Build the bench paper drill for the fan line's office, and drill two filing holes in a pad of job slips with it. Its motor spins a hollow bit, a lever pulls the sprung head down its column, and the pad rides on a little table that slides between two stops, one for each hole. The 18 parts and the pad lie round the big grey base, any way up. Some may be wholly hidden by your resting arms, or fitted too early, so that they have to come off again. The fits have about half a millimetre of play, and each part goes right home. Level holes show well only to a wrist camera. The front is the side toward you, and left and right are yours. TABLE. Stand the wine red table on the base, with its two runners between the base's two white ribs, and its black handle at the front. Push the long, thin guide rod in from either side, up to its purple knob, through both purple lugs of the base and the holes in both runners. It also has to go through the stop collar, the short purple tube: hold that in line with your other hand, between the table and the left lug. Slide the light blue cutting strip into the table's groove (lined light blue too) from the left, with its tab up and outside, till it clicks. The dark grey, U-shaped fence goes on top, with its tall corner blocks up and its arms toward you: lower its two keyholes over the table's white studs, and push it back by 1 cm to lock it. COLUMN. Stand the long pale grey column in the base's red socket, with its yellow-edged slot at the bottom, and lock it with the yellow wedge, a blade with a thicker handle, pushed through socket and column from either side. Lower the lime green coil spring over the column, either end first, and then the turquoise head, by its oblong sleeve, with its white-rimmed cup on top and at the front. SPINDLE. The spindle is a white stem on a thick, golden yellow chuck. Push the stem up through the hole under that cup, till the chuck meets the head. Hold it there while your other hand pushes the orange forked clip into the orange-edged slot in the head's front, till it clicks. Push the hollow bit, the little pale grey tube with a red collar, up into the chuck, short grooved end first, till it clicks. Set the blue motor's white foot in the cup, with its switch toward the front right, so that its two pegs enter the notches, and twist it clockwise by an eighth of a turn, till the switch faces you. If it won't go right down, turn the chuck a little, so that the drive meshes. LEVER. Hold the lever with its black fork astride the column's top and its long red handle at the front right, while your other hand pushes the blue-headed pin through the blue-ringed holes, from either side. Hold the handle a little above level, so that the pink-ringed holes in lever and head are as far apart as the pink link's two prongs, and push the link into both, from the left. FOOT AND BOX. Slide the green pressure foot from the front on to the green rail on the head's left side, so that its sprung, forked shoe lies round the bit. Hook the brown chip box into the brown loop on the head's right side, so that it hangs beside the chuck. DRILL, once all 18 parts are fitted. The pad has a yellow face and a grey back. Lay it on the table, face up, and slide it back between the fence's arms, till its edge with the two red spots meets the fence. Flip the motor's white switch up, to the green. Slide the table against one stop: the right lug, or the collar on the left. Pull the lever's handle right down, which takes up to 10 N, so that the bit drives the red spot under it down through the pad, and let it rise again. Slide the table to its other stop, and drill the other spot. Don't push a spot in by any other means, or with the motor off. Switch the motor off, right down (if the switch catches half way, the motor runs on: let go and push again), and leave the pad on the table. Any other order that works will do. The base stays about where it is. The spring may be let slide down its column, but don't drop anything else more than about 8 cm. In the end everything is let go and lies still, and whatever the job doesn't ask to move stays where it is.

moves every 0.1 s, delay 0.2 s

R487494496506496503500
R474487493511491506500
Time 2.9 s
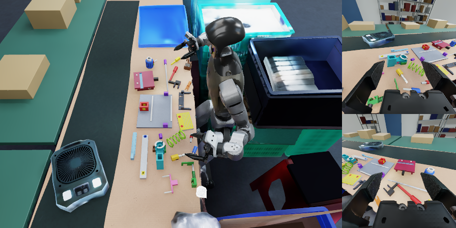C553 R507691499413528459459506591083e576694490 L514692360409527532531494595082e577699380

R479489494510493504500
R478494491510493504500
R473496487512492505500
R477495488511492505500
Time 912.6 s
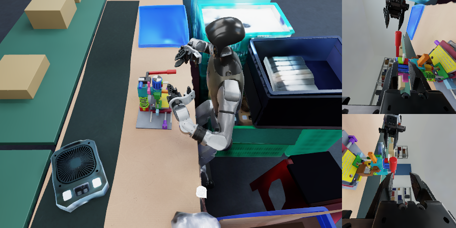C553 R503672456442499418500400501034e568688501 L496680429470505595516599500020e544687359

hold
hold
hold
hold
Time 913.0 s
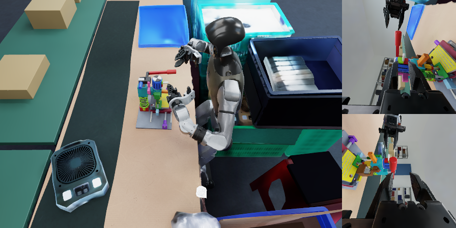C553 R503672456442499418500400501034e568688501 L496680429470505595516599500020e544687359

hold
hold
hold
hold
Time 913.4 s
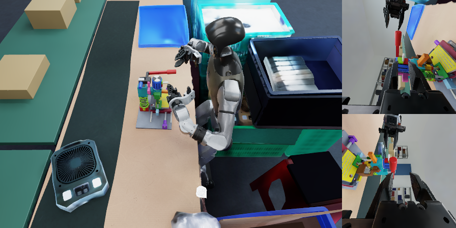C553 R503672456442499418500400501034e568688501 L496680429470505595516599500020e544687359

hold
hold
hold
hold
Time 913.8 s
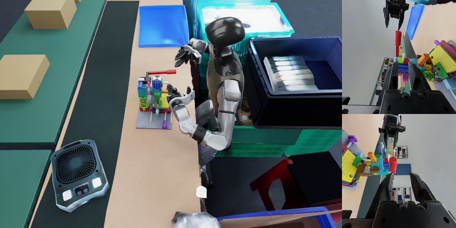C553 R503672456442499418500400501034e568688501 L496680429470505595516599500020e544687359

L499501504
L498501508
L497501510
L497502510
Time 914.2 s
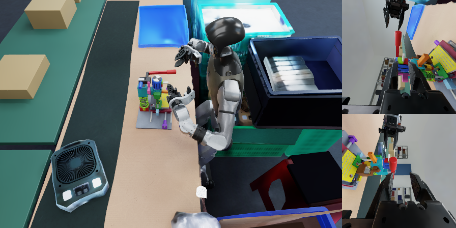C553 R503672456442499418500400501034e568688501 L496680430470505595517599501020e543688360

L498502510499501501500
L499502509
L499502507
L498502506
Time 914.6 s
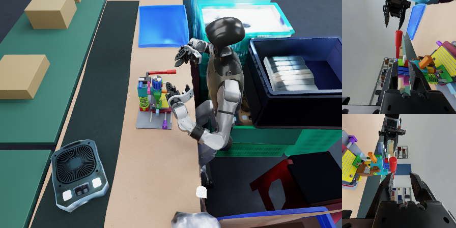C553 R503672456442499418500400501034e568688501 L495680433471505596517599500020e541689361

L498502507
L498502507
L498502507499501501500
L498501507
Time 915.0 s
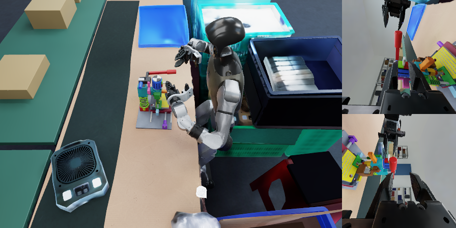C553 R503672456442499418500400501034e568688501 L494681435471505595517599500020e540690363

L498502507
L498502507
L498502507
L498501507
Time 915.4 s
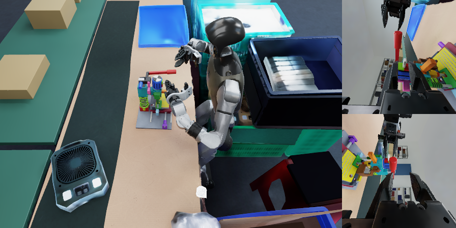C553 R503672456442499418500400501034e568688501 L494681437472505596517599500020e539691364

L498501507
L499501506
L499501504
L500501503
